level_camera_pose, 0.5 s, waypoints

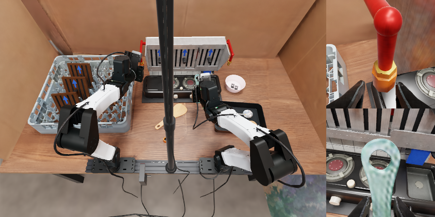R 172 689 543, -7 43 90, 99 -8 12, 21. L -120 640 628, 31 42 85, 94 0 -34, 30. Camera 880, 0 86 52, 100 1 0
R543672386493543590599492512021 L470660407531542585594500466030

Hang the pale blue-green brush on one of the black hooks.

R544667389499519598600496501000 L459657393523543587597499475029
